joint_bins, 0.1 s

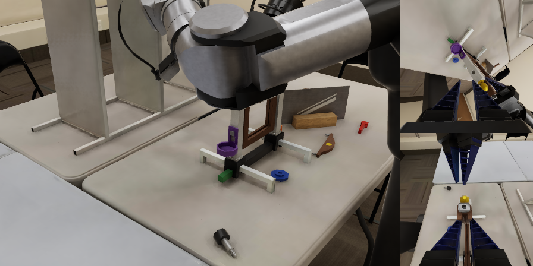R joints -82 -55 69 -101 -109 45 -126, 381 53 265, 1 74 -67, 100 0 1, 20. L joints -49 68 -26 -100 106 83 8, 370 155 279, 1 -54 -84, 69 -60 40, 30. Camera -206 912 640, 58 -68 -45, -76 -65 0

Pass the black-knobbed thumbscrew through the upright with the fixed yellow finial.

128 128 128 128 128 128 128 0 125 129 114 127 122 125 143 76
